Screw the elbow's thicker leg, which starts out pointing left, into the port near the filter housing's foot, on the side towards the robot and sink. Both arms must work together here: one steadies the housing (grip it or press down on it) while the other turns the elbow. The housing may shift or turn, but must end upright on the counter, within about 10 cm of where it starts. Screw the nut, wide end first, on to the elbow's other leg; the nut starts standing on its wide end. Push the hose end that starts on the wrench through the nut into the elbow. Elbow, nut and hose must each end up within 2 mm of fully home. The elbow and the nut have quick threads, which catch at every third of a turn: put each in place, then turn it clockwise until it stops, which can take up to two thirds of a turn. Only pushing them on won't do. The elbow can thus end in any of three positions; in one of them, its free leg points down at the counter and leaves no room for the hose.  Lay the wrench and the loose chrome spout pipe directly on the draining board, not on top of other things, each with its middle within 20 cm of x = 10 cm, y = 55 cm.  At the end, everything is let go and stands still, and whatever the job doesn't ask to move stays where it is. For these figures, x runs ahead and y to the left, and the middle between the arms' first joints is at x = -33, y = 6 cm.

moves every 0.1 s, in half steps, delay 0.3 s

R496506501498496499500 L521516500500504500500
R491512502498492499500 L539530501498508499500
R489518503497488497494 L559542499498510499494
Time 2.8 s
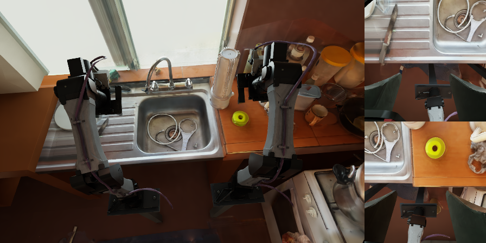C559 R562650363496586551600501505087 L424652350498589546600500506087

R486518504497484497494 L566538495501508502494
R486516504499482498500 L567536491503508503500
R486516506499482498495 L566536491503506503500
R482518505499482498495 L563540492502504501500
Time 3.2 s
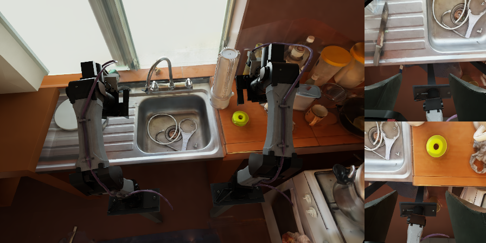C559 R561652362495588548600501508083 L431659352502591542600499499083

R479516506501480498500 L562542494502504501500
R482518505501480498495 L562542496502504501492
R482516505500482500495 L562542496502504501492
R480514502500482500500 L562540496502504501500
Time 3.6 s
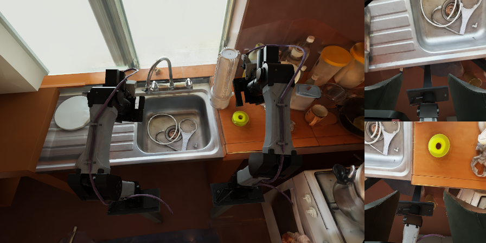C559 R559656363494589545599500515077 L443668351504591541600499491082

R480512504500480500495 L559542497502506501500
R478514504498480499495 L558546501502506501500
R479516506500480500500 L556550502499506502500
R479520506498480499495 L553556506495502503493
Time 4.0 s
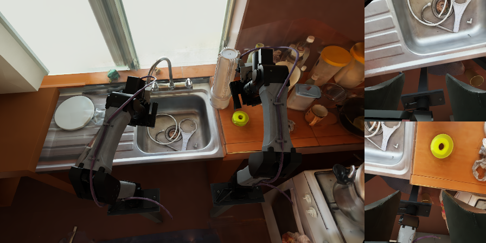C559 R557660363492590542597498522072 L455677352507592539599499485074

R479520506498480499495 L551566511491500503493
R479518506498480501500 L548568513489498503500
R479520506498480501495 L546570514488496505495
R479522506498480501495 L543570515488496505495
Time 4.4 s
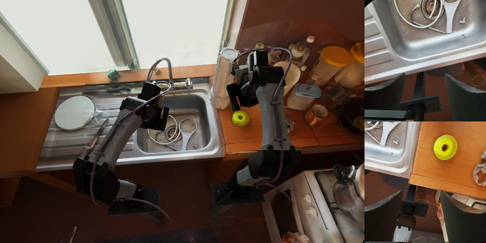C559 R555663363490591539595497530065 L465685353509592538598499479069

R479522506498480501500 L543570517488496505500
R479520506498480501495 L541572517488496505500
R477520508498480501500 L542572519488496505500
R477520508498480501500 L542572521489496503500
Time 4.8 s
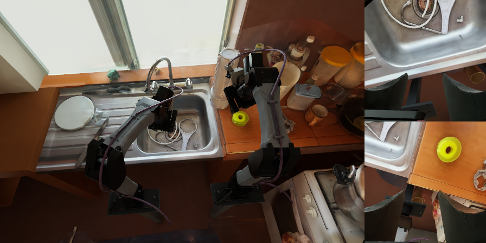C559 R553667364488592536592497538060 L473697356508595531598499479063

R477522506496480501500 L545568524491496503493
R479522506496480501500 L548562529491496502493
R479522506498480501500 L554556535494498500500
R479522506498480501491 L553556539494498498495
